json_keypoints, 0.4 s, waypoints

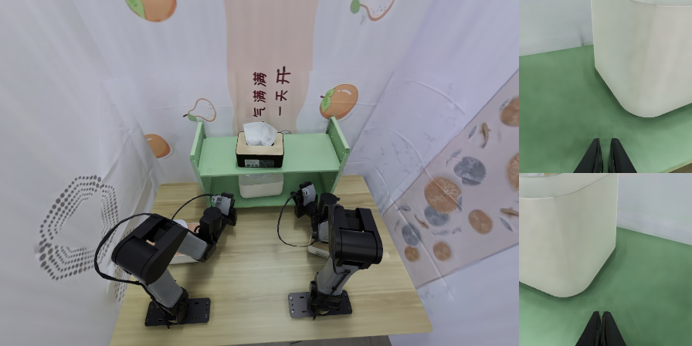R 378 -192 96, 84 48 -26, 49 -87 -2, 3. L 359 63 91, 91 -32 -28, -33 -94 1, 7. Camera -122 -33 834, 65 -3 -76, -5 -100 -1
{"right": {"points": [276.9, -250.1, 127.1, 371.9, -182.3, 96.7, 383.3, -202.6, 96.2]}, "left": {"points": [250.1, 101.7, 124.6, 354.3, 50.3, 91.6, 363.4, 76.2, 91.3]}}

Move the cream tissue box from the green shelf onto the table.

{"right": {"points": [280.7, -248.9, 131.6, 375.0, -178.3, 106.0, 387.1, -198.3, 105.9]}, "left": {"points": [255.2, 98.2, 132.1, 360.3, 44.7, 106.1, 369.7, 70.0, 105.9]}}
